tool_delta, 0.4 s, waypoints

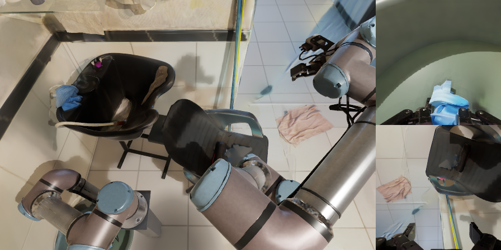R 411 571 558, -1 90 45, -100 -2 2, 88. L -547 1601 108, 17 93 -34, -90 0 -44, 34. Camera 1689, -2 84 54, 100 2 0

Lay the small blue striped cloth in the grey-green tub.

L489500528500500500466
